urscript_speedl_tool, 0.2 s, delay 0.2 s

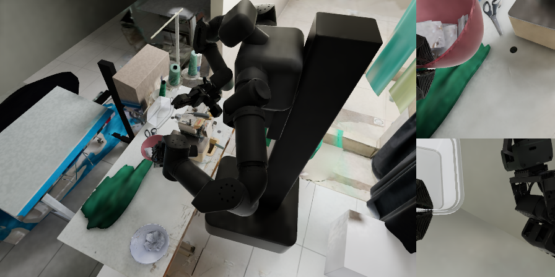R -145 702 710, -65 -36 -67, 46 -89 4, 2. L -233 919 564, -39 87 32, 11 38 -92, 4. Camera 1197, 0 80 60, 100 0 0

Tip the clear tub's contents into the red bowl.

speedl(in_tool([0.000, 0.000, 0.000, 0.00, 0.00, 0.00]), a=5) # right
rq_move(255) # right
speedl(in_tool([0.121, 0.135, 0.198, -0.08, -0.11, 0.14]), a=5) # left
rq_move(255) # left
